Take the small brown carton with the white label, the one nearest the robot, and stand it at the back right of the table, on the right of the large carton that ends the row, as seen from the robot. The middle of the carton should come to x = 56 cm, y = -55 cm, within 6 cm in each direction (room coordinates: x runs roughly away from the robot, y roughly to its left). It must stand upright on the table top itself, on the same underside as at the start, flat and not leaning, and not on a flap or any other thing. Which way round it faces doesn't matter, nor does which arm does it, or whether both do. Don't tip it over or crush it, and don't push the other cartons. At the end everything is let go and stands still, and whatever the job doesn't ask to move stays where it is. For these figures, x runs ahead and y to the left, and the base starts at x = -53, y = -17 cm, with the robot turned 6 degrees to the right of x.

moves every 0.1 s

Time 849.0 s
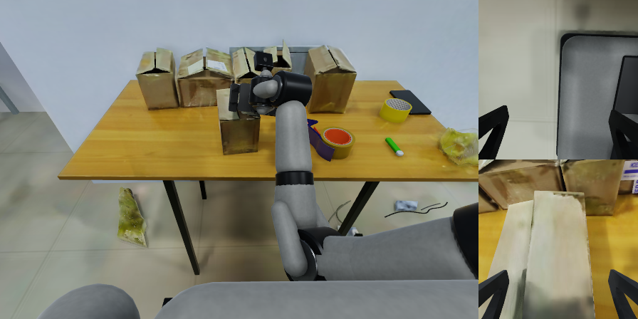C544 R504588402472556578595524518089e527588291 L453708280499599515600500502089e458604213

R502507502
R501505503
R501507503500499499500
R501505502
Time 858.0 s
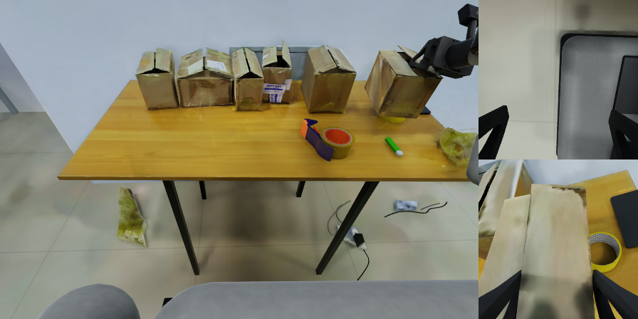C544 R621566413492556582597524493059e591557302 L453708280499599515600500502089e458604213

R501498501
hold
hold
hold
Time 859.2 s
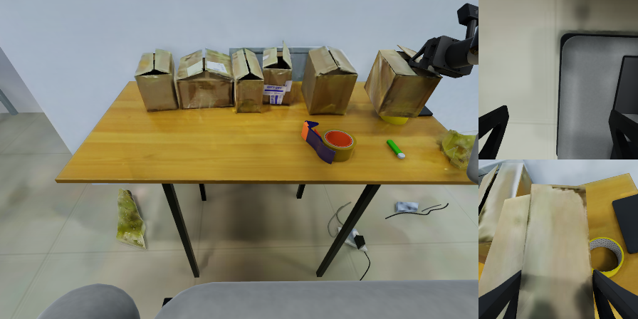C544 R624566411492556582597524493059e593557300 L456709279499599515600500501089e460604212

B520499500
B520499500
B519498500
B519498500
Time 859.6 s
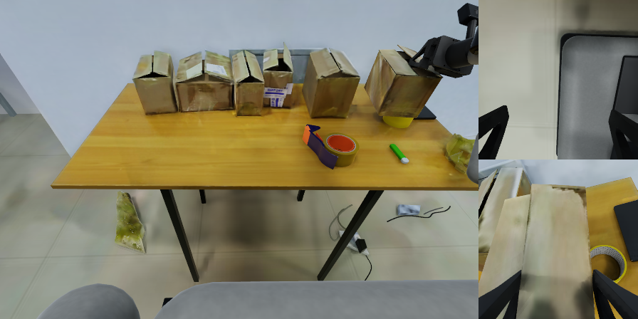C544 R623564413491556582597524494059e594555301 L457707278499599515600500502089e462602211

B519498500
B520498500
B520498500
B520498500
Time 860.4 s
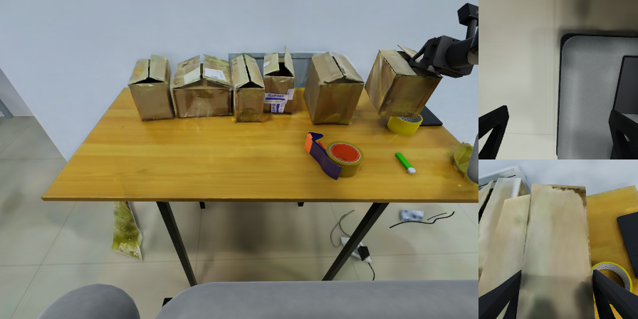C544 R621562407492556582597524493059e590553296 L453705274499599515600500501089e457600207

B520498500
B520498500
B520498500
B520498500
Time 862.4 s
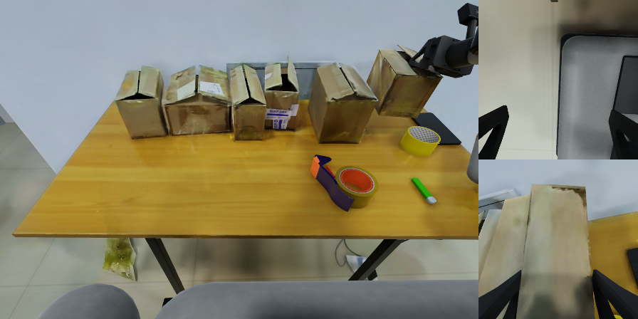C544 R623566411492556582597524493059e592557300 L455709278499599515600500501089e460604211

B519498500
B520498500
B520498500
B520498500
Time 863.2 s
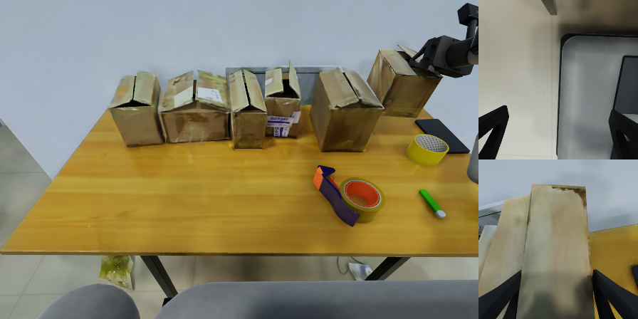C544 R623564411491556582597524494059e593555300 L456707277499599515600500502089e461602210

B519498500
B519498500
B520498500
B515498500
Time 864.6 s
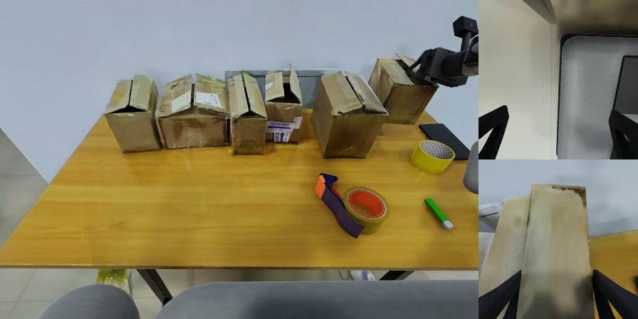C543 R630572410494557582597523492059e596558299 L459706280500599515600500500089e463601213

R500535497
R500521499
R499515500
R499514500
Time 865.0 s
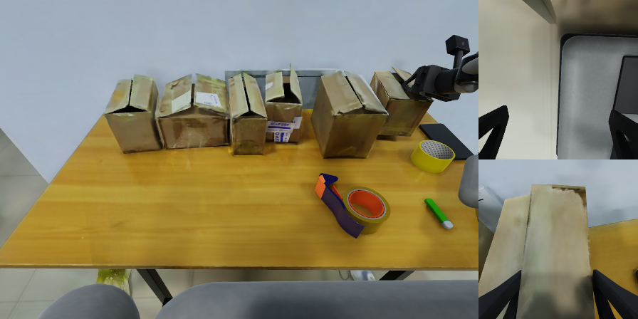C543 R631579410494557582597522492059e596562297 L459706280500599515600500500089e463601213

R499517499499499501500
R498518499
R499513499
R498508500
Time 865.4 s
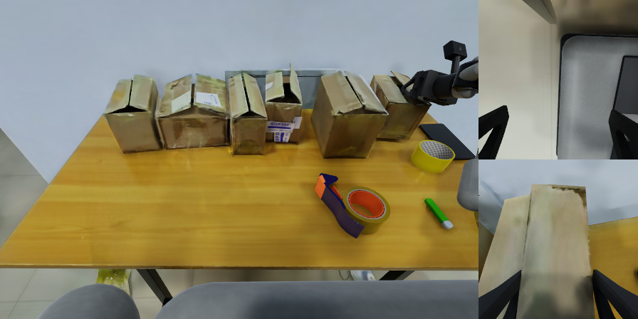C543 R632583410493556582597523492059e596563296 L459706280500599515600500500089e463601213

R498510499
R498511499
R498513499
R497512500
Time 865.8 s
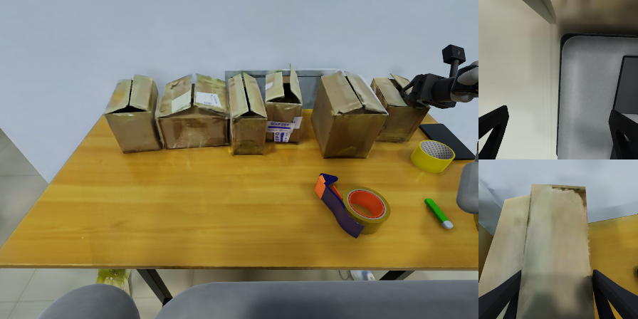C543 R632585410494556582597522492059e596564296 L459706280500599515600500500089e463601213

R497509500
R496506500
R496504500
R496504500
R496504500
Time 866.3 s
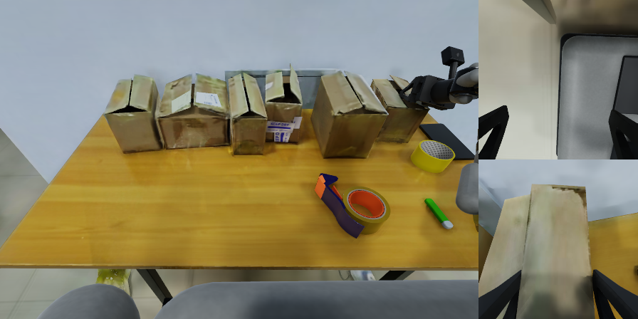C543 R632586410494557582597523492059e596564296 L459706280500599515600500500089e463601213

R496505500
R497504500
R499502500
hold
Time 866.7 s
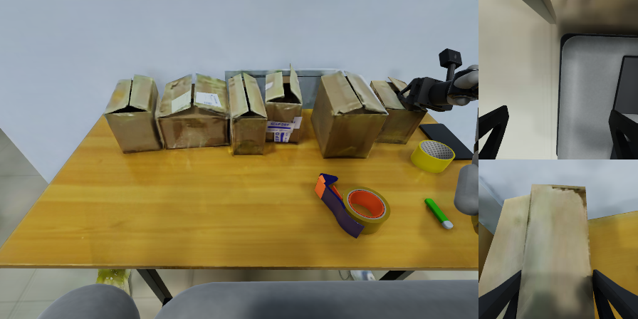C543 R632587410493557582597523492059e596565296 L459706280500599515600500500089e463601213

hold
R500501500
R500503500
R500505500
R499506499
R500506499499500500515
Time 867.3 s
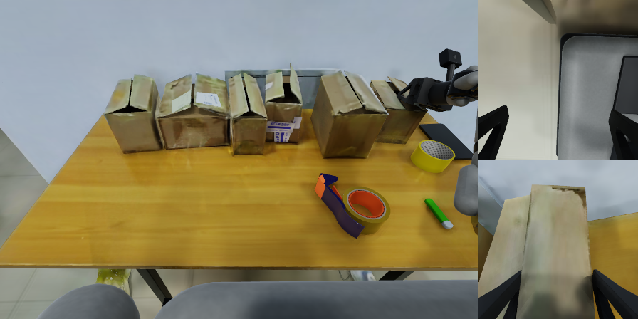C543 R632587410493556582597523493061e596565296 L459706280500599515600500500089e463601213

R499505499499500500515
R499505499499500500511
R500503499
R500503499
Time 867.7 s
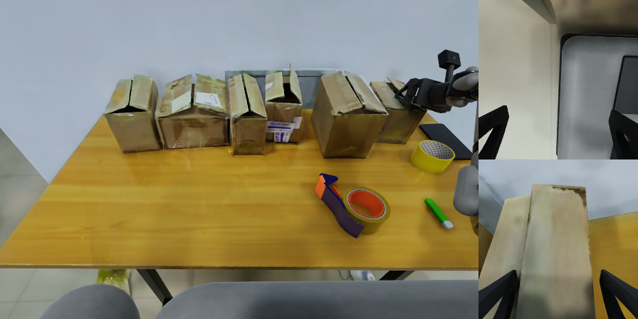C543 R632588410493556582597523493073e596565296 L459706280500599515600500500089e463601213

R500503499
R500503499
R500496497500500500505
R500489495500501500505
R500479490499501501513
R502467489500501500511
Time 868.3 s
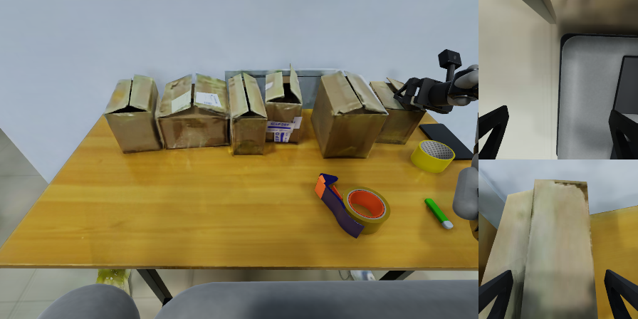C543 R630587408492558581597523492082e596566295 L459706280500599515600500500089e463601213

R501458482502500499508
R502458473
R504466468
R503475469
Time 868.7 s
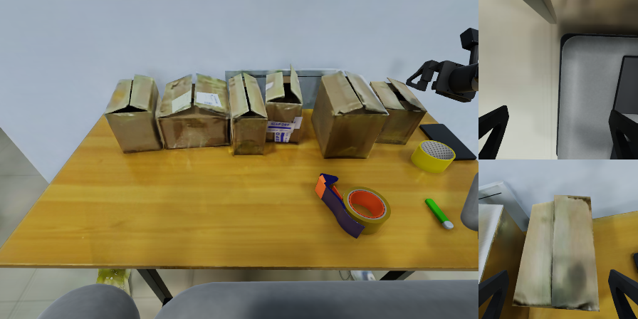C543 R628572398492557582597524493089e598569291 L459706280500599515600500500089e463601213

R501482477
R503485484
R502490492
R502493497
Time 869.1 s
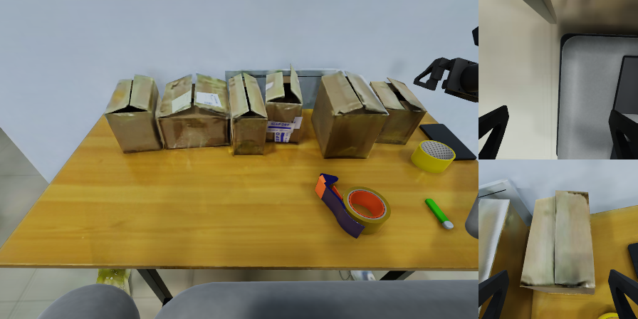C543 R628569393492557582597524493089e599571289 L459706280500599515600500500089e463601213

R502494499
R502494499
R502494499
R502494499
R502494499
R501495499
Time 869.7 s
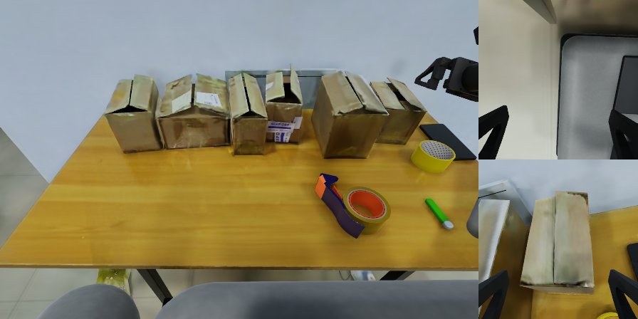C543 R629568393492557582597523493089e600571289 L459706280500599515600500500089e463601213

R501496500
R501498500
hold
hold
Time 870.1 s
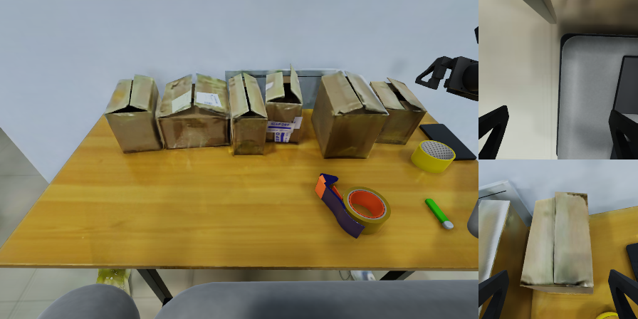C543 R629568392492557582597523493089e600571289 L459706280500599515600500500089e463601213

hold
hold
hold
hold
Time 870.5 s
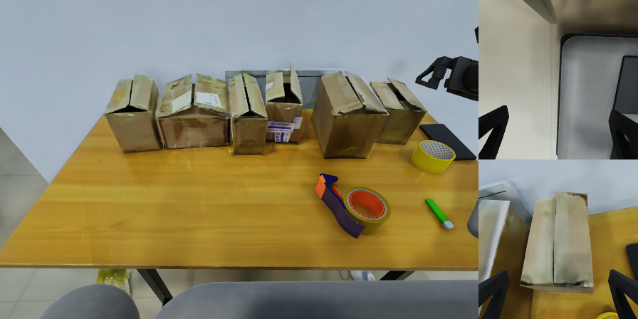C543 R629568392492557582597523493089e600571289 L459706280500599515600500500089e463601213

hold
hold
hold
hold
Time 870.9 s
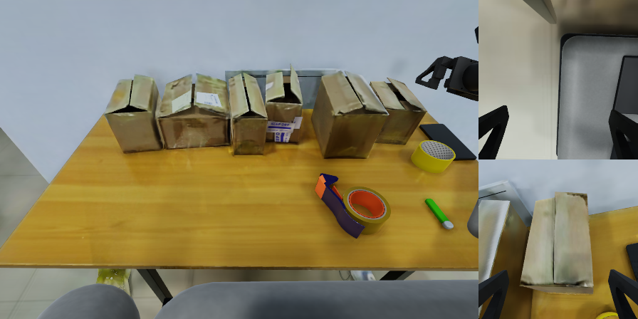C543 R629568392492557582597523493089e600571289 L459706280500599515600500500089e463601213

done
